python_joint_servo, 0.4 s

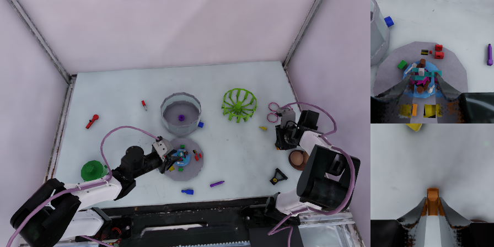R joints -26 88 42 -19 -18 -32, 287 -413 27, 51 8 -86, 16 -99 0, 11. L joints -41 80 19 44 20 6, 237 29 108, 46 -85 -25, -88 -47 0, 23. Camera -91 5 923, 49 -2 -87, -7 -100 -1
right.servo_j([-0.447, 1.537, 0.738, -0.326, -0.312, -0.551])
right.gripper.move(0.011)
left.servo_j([-0.716, 1.392, 0.332, 0.770, 0.355, 0.109])
left.gripper.move(0.023)

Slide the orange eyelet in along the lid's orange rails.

right.servo_j([-0.380, 1.460, 0.800, -0.464, -0.302, -0.534])
right.gripper.move(0.000)
left.gripper.move(0.024)
